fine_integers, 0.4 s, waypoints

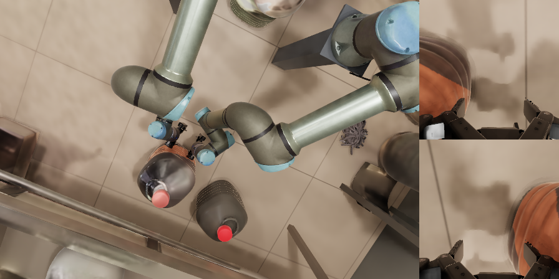R -644 -42 121, -14 17 -97, -98 11 16, 88. L -627 40 144, -15 -38 -91, 98 -18 -9, 87. Camera -314 85 1531, -18 -14 -97, 43 -90 5
-64404,-4169,12142,-20622,23265,3494,8755,-62739,4031,14375,22045,18810,-5471,8712

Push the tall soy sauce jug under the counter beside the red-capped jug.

-65580,-3854,13414,-20607,23231,3535,8760,-64022,4283,15477,22062,18840,-5553,8706
